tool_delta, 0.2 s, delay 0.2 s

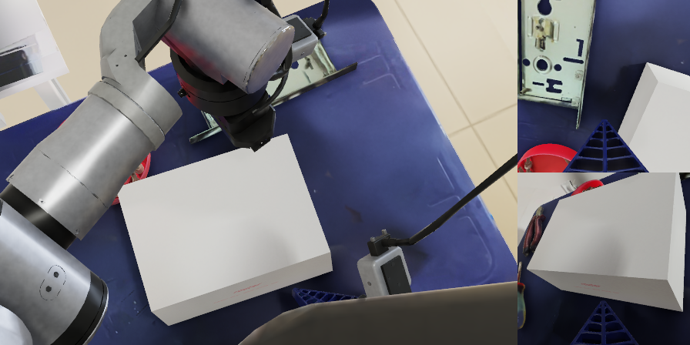R 46 819 103, -70 51 49, 71 48 52, 0. L -28 823 303, 8 99 6, 60 0 -80, 0. Camera 905, 0 96 28, 100 0 0

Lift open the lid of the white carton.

R505513513 L501514506500500500500
